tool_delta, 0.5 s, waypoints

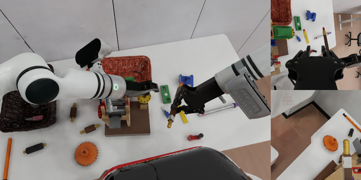R 119 495 193, -66 73 -16, -67 -48 56, 12. L 44 494 247, 63 72 30, 75 -66 -2, 29. Camera 792, 0 89 45, 100 0 0

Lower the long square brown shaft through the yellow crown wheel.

R500500500500500500488 L500538578492485475499
